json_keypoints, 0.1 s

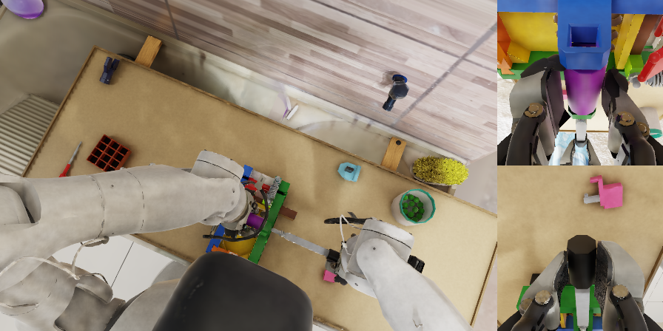R 269 -170 134, 0 0 -100, -100 -1 0, 21. L 268 37 129, 0 -25 -97, 100 3 0, 28. Camera 189 1 1060, 19 8 -98, 40 -91 0
{"right": {"points": [269.4, -170.0, 253.7, 289.8, -169.8, 133.6, 248.4, -170.2, 133.7]}, "left": {"points": [267.7, 66.6, 245.1, 292.0, 37.2, 128.9, 244.4, 35.8, 129.0]}}

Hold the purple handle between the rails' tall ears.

{"right": {"points": [269.1, -170.2, 253.6, 279.0, -170.0, 133.6, 259.0, -170.2, 133.6]}, "left": {"points": [266.9, 69.0, 244.5, 277.2, 38.1, 128.6, 257.3, 37.3, 128.7]}}
